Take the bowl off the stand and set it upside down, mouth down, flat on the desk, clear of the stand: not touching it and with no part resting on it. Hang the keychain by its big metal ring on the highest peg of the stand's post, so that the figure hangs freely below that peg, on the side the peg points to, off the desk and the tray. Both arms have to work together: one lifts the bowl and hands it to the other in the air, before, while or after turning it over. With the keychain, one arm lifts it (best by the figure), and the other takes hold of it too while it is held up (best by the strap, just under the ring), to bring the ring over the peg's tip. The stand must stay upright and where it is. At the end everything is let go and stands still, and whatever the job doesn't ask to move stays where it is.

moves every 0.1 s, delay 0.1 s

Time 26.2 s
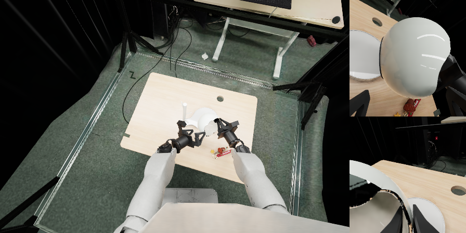C567 R557721344460515591591519537012e574644210 L530716324576533556560432458089e466644202 E500566

L511509510e498501516
L505505506
L500503508
L502504507
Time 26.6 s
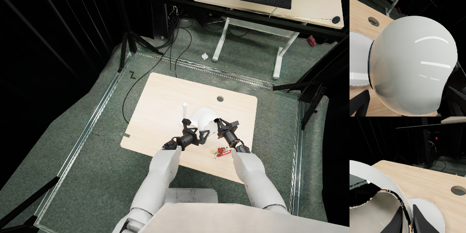C567 R557721344460514591591519537012e574644210 L535718327576534555561433458089e467644207 E500566

L504505505
L504503506e496500509
L505501506e495500508
L504502505
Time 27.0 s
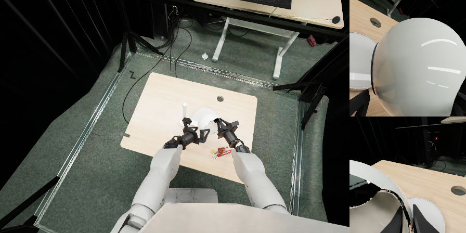C567 R557721344460514591591519537012e574644210 L537720329576534556561433459089e467644210 E500566

L500503506
L500503503500499501460
L499501501500499500460
L498500500500500500460
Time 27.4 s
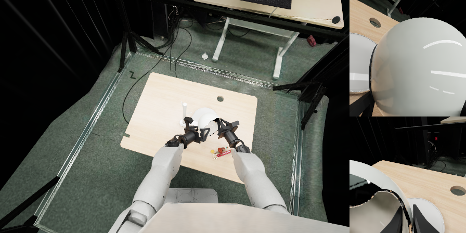C567 R557721344460514591591519537012e574644210 L537721330575535556562433458075e467644212 E500566

L499500500500500500460
L499500500500500500460
L499500500499500500460
hold
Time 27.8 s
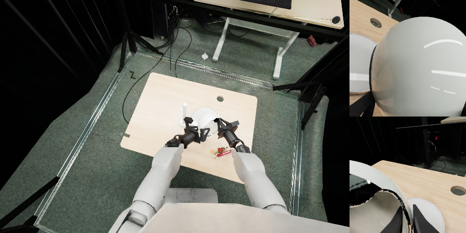C567 R557721344460515591591519537012e574644210 L537721330575535556562434458075e467644212 E500566

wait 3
R500500500501500499516
R500500500501500499516
R500500500500500500514
R500504499 L500496502503500499490
R500502500 L501496502
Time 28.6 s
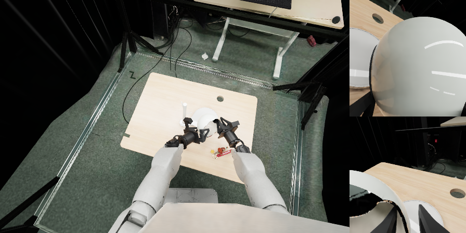C567 R557720344460513591591518537025e574644210 L537722329575537555562433460075e467644212 E500566

R500502500 L501498502
hold
R500501500500500500510
R500500500500500500510 L501497502
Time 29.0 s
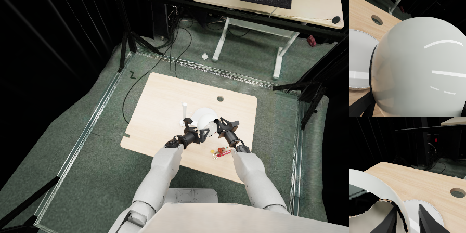C567 R557720344460513591591518537027e574644210 L536722329575536555562433459075e467644212 E500566

R500500500500500500507 L501498502
L501498501
hold
hold
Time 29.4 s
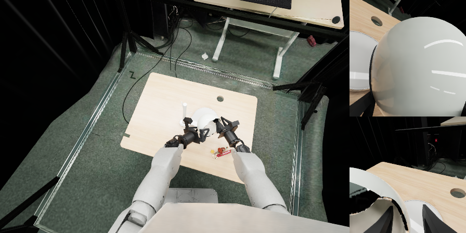C567 R557720344460513591591518537035e574644210 L537722330575536556562433459075e467644212 E500566

R502499494
R505499489
R511498476
R516500465
